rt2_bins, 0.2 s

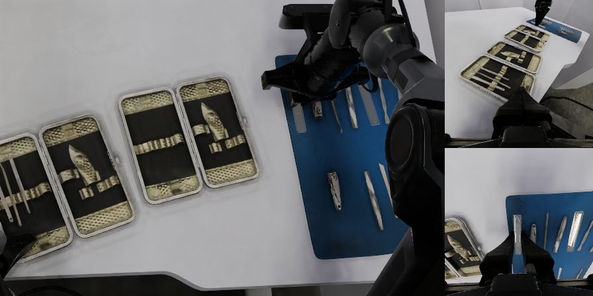R 377 -338 15, 2 1 -100, 8 -100 -1, 13. L 171 29 18, 49 -63 -60, -73 -68 11, 0. Camera 2 -13 851, 32 -23 -92, -6 -97 22

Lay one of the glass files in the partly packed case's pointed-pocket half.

0 128 130 138 128 128 128 255 128 128 128 128 127 128 255
